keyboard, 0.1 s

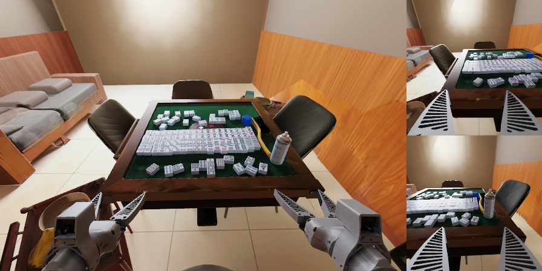R 286 431 296, 0 35 94, 100 2 0, 119. L -244 442 292, -3 37 93, 100 2 2, 118. Base. Camera 583, 0 59 81, 100 0 0

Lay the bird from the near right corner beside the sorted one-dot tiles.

R> d2 f2 w1 q1 l1 x40
